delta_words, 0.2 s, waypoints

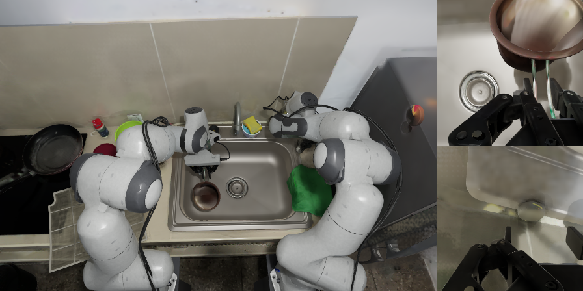R 295 1106 788, -12 91 39, -95 0 -31, 68. L -62 1113 485, 10 92 -38, -99 11 0, 25. Camera 1208, -1 87 50, 100 1 0

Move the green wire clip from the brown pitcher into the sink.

R right 0 tipaway 0 open 1 L right 4 down 17 away 11 tipaway 1 cw 1 close 1
